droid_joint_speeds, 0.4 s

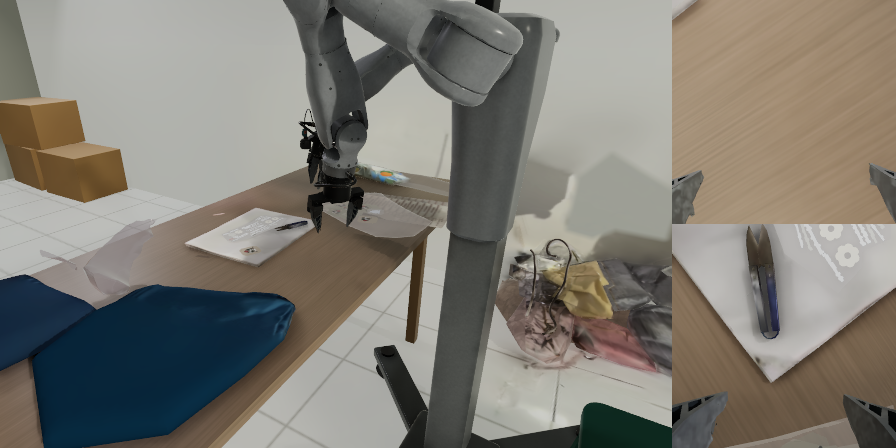R joints 12 -66 -44 -77 91 38 18, 503 -86 128, 15 20 -97, 85 -52 2, 55. L joints 152 81 -114 -116 -154 4 21, 323 80 86, 16 -8 -98, -47 -88 -1, 81. Camera -215 884 510, 51 -77 -39, -83 -55 1

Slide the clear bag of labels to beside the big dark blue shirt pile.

[0.15, 0.44, -0.07, -0.39, 0.01, -0.08, -0.19, 0.33, 0.12, 0.10, -0.25, -0.03, -0.15, -0.08, 0.25, 0.00]
